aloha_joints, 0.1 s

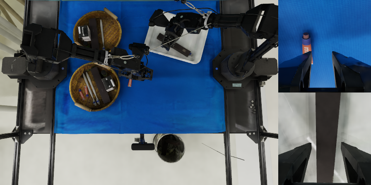R joints -24 9 28 2 52 7, 137 -150 41, 1 1 -100, 85 -53 0, 38. L joints -6 25 4 0 61 -88, -46 24 40, 0 0 -100, -14 -99 0, 25. Camera -235 11 958, 12 -1 -99, 0 -100 1
[-0.098, 0.441, 0.066, -0.002, 1.063, -1.533, 0.36, -0.414, 0.164, 0.496, 0.026, 0.905, 0.117, 0.54]

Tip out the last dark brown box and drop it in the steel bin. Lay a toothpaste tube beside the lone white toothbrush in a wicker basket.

[-0.124, 0.411, 0.177, -0.003, 0.993, -1.551, 0.37, -0.416, 0.206, 0.520, 0.031, 0.850, 0.118, 0.55]
